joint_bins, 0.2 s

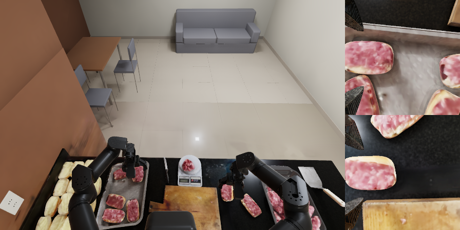R joints -104 -58 121 -84 30 -55 46, 425 -345 59, 0 0 -100, 8 100 0, 85. L joints -85 37 -92 -56 -22 -61 -69, 518 247 72, 0 0 -100, -14 99 0, 95. Camera -43 -23 1188, 70 3 -71, 3 -100 -1

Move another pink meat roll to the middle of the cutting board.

128 128 128 128 128 128 128 230 127 129 128 127 130 128 126 255
